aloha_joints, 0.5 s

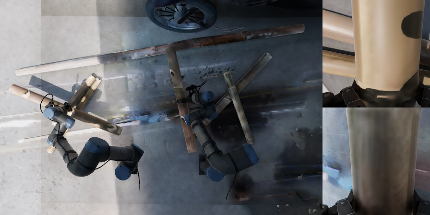R joints -65 -112 -114 -35 119 13, 516 -95 168, -8 50 -86, 21 -84 -50, 68. L joints -31 -118 -100 -48 91 -10, 432 798 139, 2 6 -100, 93 -37 0, 68. Camera 480 58 1801, -1 0 -100, 1 -100 0
[-0.538, -2.067, -1.745, -0.841, 1.583, -0.168, 0.78, -1.135, -1.955, -1.982, -0.618, 2.078, 0.222, 0.77]

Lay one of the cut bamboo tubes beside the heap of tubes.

[-0.539, -2.056, -1.737, -0.857, 1.583, -0.169, 0.31, -0.851, -2.055, -1.931, -0.426, 2.009, 0.590, 0.32]
